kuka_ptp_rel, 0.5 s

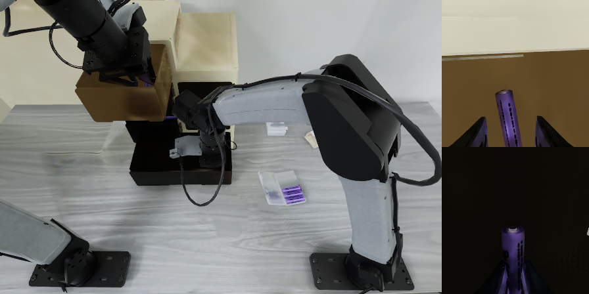R joints 51 121 86 -46 5 -45, 279 28 27, 17 7 -98, 98 11 18, 13. L joints -29 88 106 -85 -1 -29, 280 148 303, 35 -18 -92, -3 -98 18, 37. Camera -85 -8 573, 60 1 -80, 1 -100 -1

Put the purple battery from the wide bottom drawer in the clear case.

R: PTP_REL {A1 -0.22, A2 -11.28, A3 -2.30, A4 -3.34, A5 -1.24, A6 -1.95}
R: GRIP(9.2)
